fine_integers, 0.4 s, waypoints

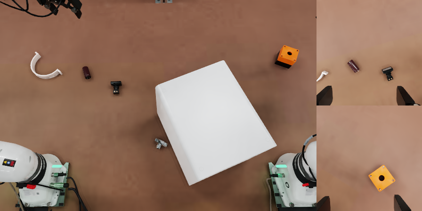R 529 -598 332, 12 24 -96, 51 -85 -15, 89. L 494 348 397, 9 -11 -99, -27 -96 8, 89. Camera -112 18 1019, 38 2 -93, 0 -100 -2
52873,-59838,33165,-28251,-7546,-2644,8927,49354,34799,39688,30168,-4037,1549,8940

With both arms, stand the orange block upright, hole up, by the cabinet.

52272,-63541,17792,-24217,-13153,-5874,8928,47686,21682,30918,28111,-7770,3650,8940
